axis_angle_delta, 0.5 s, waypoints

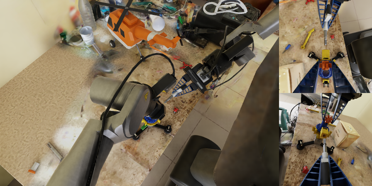R 224 -148 119, 38 80 -46, 90 -22 36, 14. L 252 -32 159, -12 -48 -87, -97 23 1, 26. Camera 156 215 733, 27 -40 -88, -82 -57 0

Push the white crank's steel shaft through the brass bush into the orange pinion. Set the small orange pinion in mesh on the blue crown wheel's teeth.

right rotation: -0.09 0.91 0.41 0.1; gripper: 0.0
left position: 0.1 0.2 -0.6; rotation: 0.25 -0.84 -0.48 1.9; gripper: 0.0
